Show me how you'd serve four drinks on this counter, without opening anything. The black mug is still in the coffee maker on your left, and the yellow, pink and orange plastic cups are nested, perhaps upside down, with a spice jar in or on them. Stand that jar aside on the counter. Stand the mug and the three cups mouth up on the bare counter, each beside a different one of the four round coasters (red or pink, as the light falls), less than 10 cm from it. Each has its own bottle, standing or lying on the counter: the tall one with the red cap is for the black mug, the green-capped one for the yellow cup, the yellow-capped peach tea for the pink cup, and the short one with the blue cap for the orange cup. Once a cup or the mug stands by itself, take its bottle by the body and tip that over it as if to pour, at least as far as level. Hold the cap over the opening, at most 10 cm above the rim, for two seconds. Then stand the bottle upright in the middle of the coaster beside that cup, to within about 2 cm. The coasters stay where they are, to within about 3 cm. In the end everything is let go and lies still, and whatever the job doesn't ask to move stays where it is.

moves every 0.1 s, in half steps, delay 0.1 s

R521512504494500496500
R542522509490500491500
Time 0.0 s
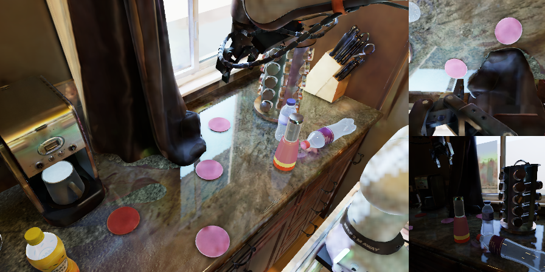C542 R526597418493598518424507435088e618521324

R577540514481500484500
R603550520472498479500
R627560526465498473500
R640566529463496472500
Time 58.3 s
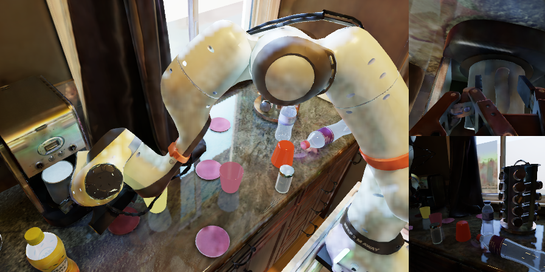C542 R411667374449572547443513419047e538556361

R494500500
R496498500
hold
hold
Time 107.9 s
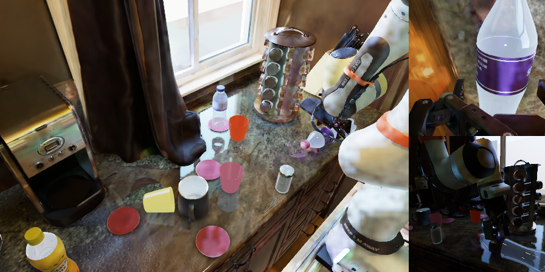C542 R621677450519598511450500587088e610524373

R516536524
R513520521
R509510518
R509504516
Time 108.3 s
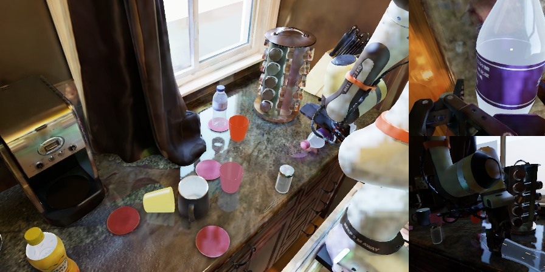C542 R622681451518598511451500587088e612526378

R508500514
R508500514
R506502510
R505502507
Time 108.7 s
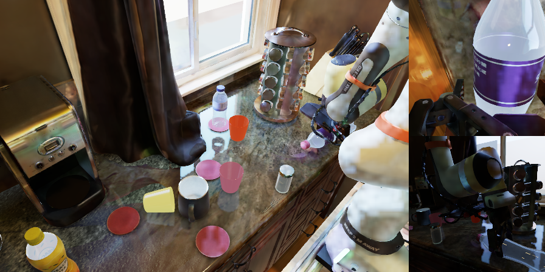C542 R623681453519598511451499587088e612527379

R502502504
R500502500
hold
hold
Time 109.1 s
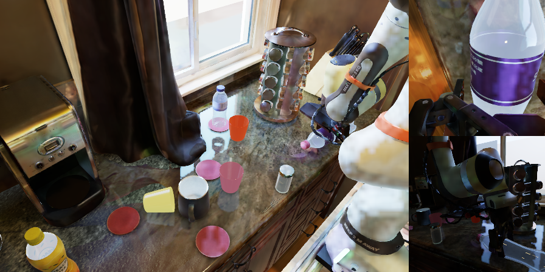C542 R623681453519598511451500587088e612527380

hold
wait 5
R501498497499500498460
R501498497499500498460
R501498497499500498460
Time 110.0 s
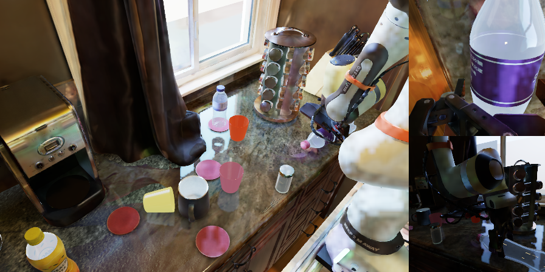C542 R623681453519598511450500587081e612527380

R502498499499500498460
R502498499499500498460
R502498499500500500460
R501468497500500500460
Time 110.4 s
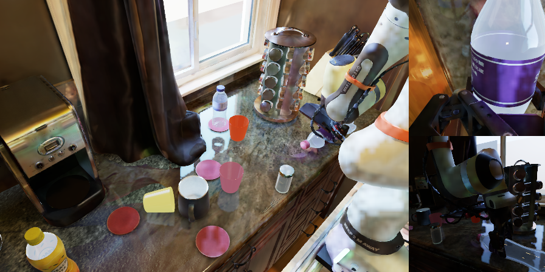C542 R623681453519597511450500587065e612527379

R498438494
R473410481497500497490
R444392463492500497490
R401400426482502494490
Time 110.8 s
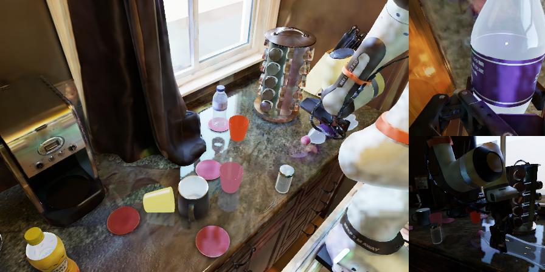C542 R621673453522597509453503588065e608524372

R368412399473504492490
R349432380468506491490
R344448378467510492490
R349460378468512491490
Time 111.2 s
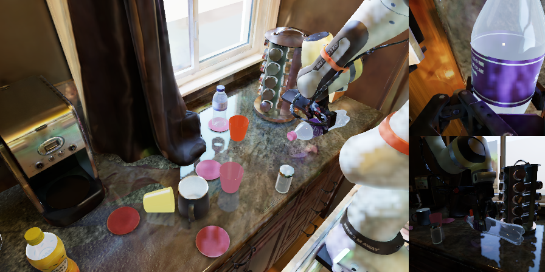C542 R603663441527596495456517588065e602520360

R354466380468514491490
R354468385470516491490
R351468390470516491490
R349466391471516488490
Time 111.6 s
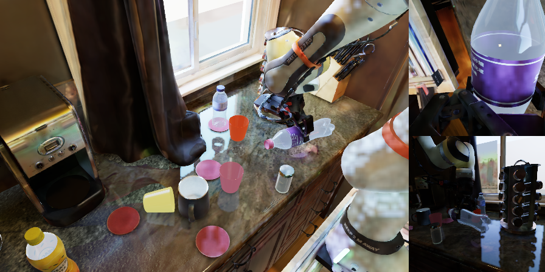C542 R582658423533592479463534587065e597519354

R347468390471518488490
R344472389471518486490
R342474388472518485490
R339476386473518483490
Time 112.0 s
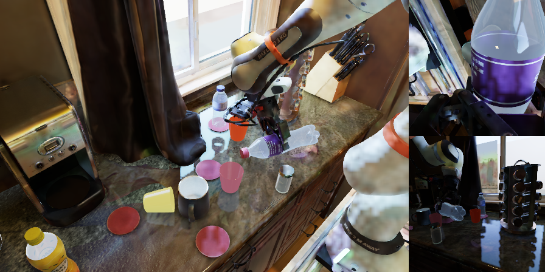C542 R561652405540585466474546585065e592520354

R338476383473520481490
R348478392475518480490
R358480402477518481490
R385484424479516487490
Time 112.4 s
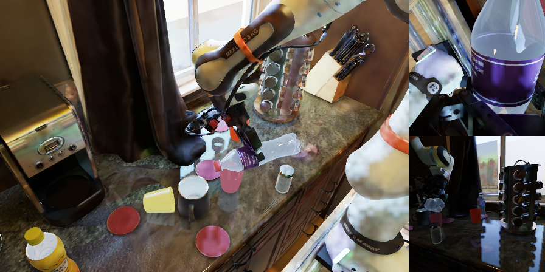C542 R541647389548576457487555583065e586522362

R407488441481514490490
R437494463483510496490
R456496477486508502490
R468496485486506503490
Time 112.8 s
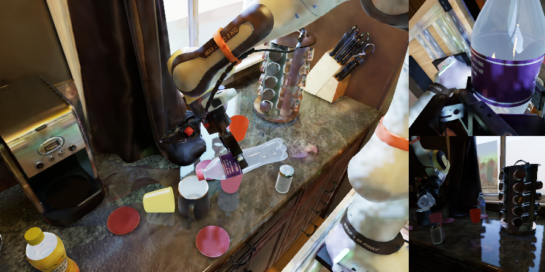C542 R531646381552571452495559581065e581526369

R473496487489506505490
R475494486490506506490e493504505
R475496486492506506490e493504503
R481496490492504506490
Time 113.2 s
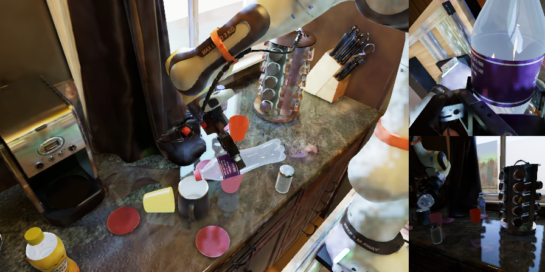C542 R529645380551570449496561580065e580527371

R487498495493500505490
R495500498
hold
hold
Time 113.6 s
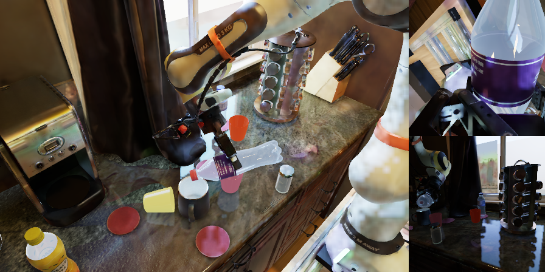C542 R527645379549569447496562578065e580527371

hold
hold
hold
hold
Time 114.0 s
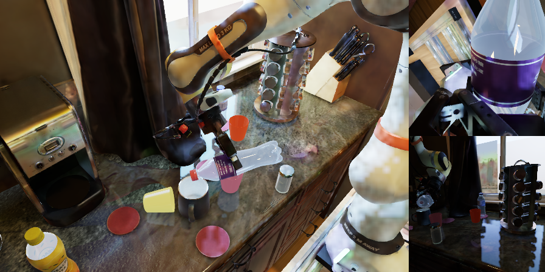C542 R527645379549569447495563578065e580527371

hold
hold
hold
hold
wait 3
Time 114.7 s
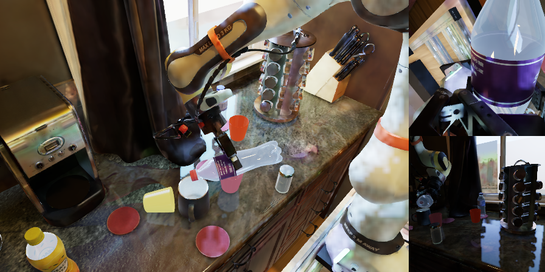C542 R527645379549569447495563578065e579527371

hold
hold
hold
hold
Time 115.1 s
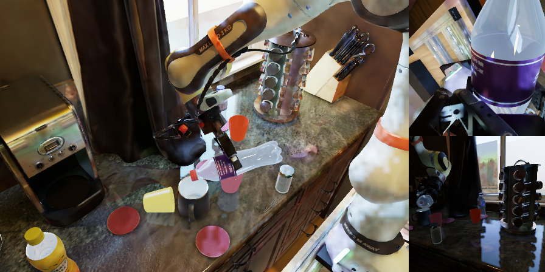C542 R527645379549569447495563578065e579527371

hold
hold
hold
hold
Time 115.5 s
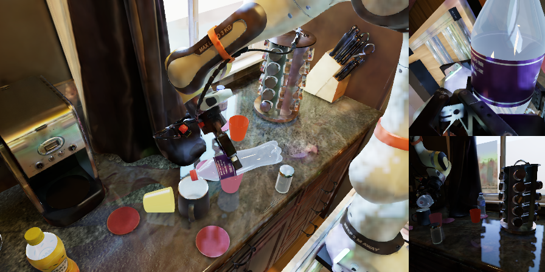C542 R527645379549569447495563578065e579527371

hold
hold
hold
hold
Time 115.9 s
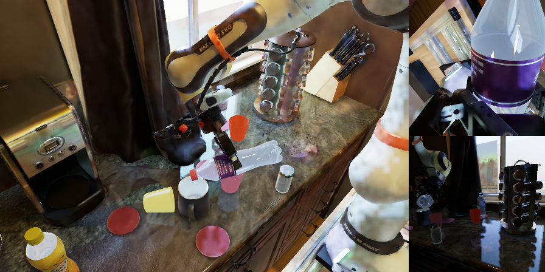C542 R527645379549569447495563578065e580527371

R495498487486492512490
R489496474472484527490
R479490454451472550490
R474488442437464567490
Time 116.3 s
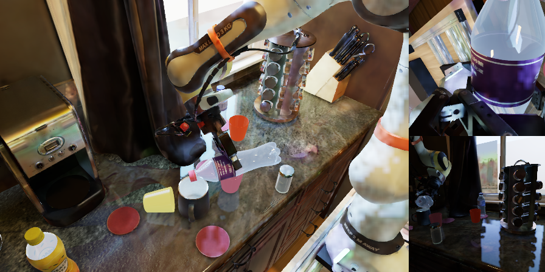C542 R526645377547568444486569571065e580527371

R468486431428460583490
R465488426424460594490
R464490422424464600490
R464494422425468602490
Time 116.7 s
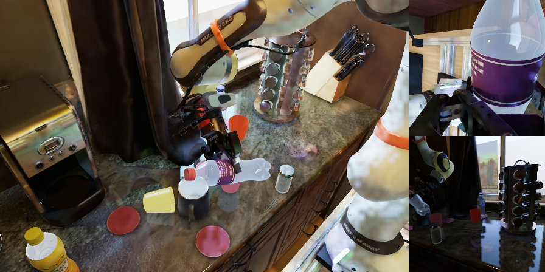C542 R521641367533560427444575536065e582527372

R461498421427472606490
R458504418427474608490
R456510419433480601490
R456516423438484592490e481554586
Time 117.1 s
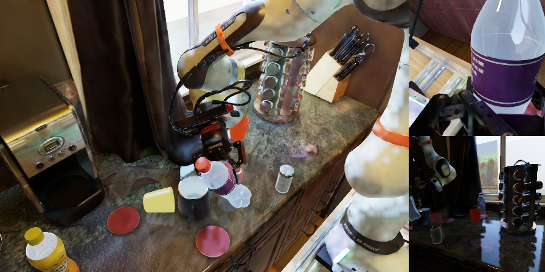C542 R517639355518542411408540500065e582529376

R456538429453492569490e475562586
R458556435465498551490
R467572455479502528490
R476576473490504513490
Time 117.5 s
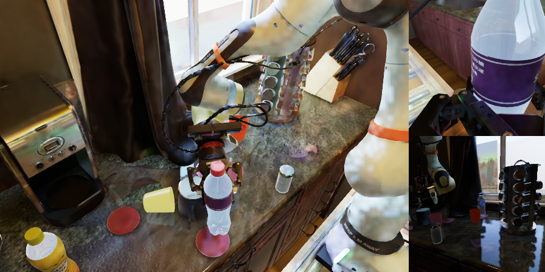C542 R513644345511525404401504490065e580535386

R483564490495506504490
R486550497
R489532500
R489522500
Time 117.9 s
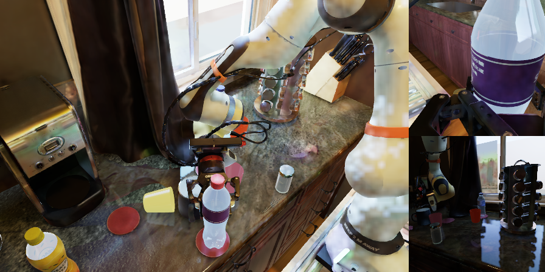C542 R512651342507521403400500492065e578541393

R489516500
R490514502
R490514502
R490514502
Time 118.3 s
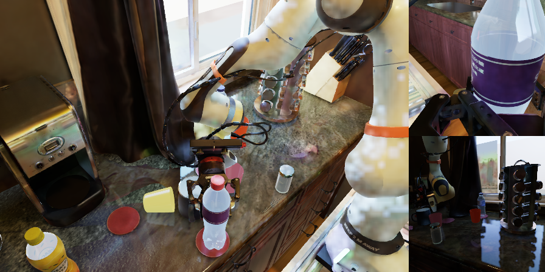C542 R511652342507521403400500493065e577542393

R492512501
R494510500
R498506501
R501504502
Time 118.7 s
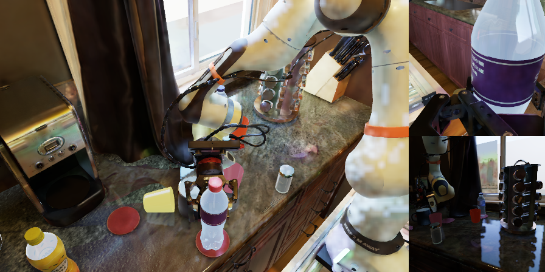C542 R510653342507522403400499493065e577542394

R501504502
R501504502
R501504502
R501504502
R501504502
R501504502
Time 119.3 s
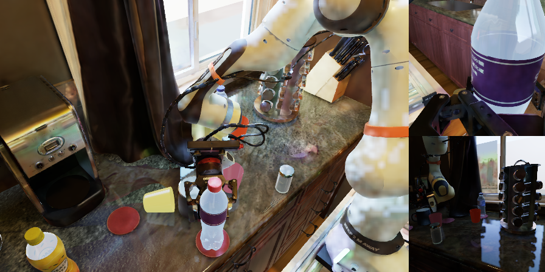C542 R510653342507522403400500492065e577543394

R501504502
R501504502
R501504502
R503504501502500499523
R503504501502500499523
R503504501502500499523
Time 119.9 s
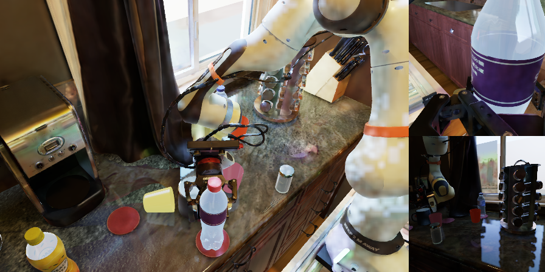C542 R510653342508522403400500492068e577543394

R501502502502500499516
R499490529500502500508
R497480557
R494468591509510501500
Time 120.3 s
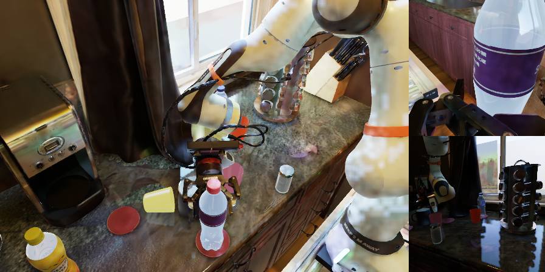C542 R510655344508523403400500492088e577543395

R492454611512516502500
R468446602520528502500
R448442584527534502500
R409444535530538501500
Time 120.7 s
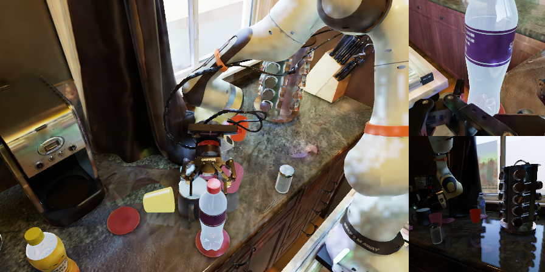C542 R506652360498530405400498502088e580541394

R377452496535540501500
R363462439532534498500
R363474398526530494500
R375486369520526492500
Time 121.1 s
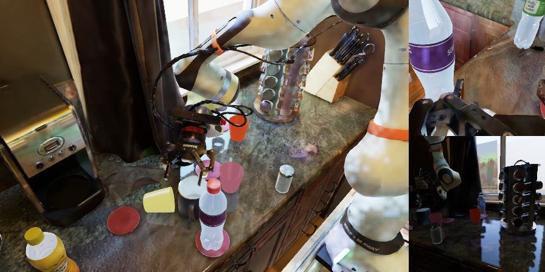C542 R483646360479545413402495521088e579535385

R385492361516524491500
R397496359511524491500
R404498360509524490500
R408500358507526491500e453498448
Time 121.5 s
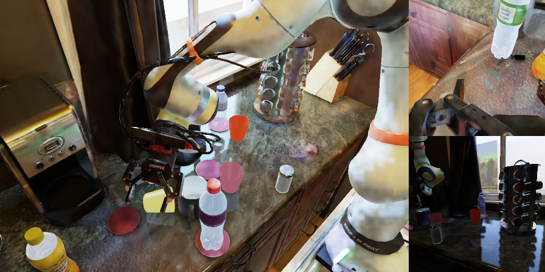C542 R463645338472553420405496530088e571533376

R409502356504526490500e447508455
R413502367501526493500
R417498381500524494500
R434498412498520494500
